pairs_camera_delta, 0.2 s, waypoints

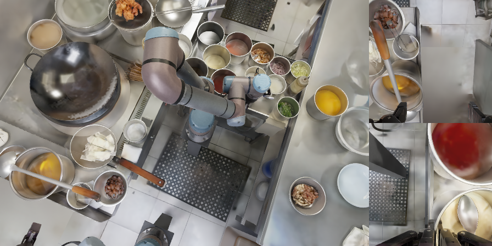R 332 -115 1328, 3 18 98, 38 -91 16, 6. L -528 396 822, -43 4 90, -38 89 -23, 88. Camera 1338, 0 -25 -97

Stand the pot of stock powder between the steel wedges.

R: position x=+0 y=-20 z=-77 rotation rx=+0.1 ry=+0.2 rz=+0.0 grip=-6 | L: grip=+1
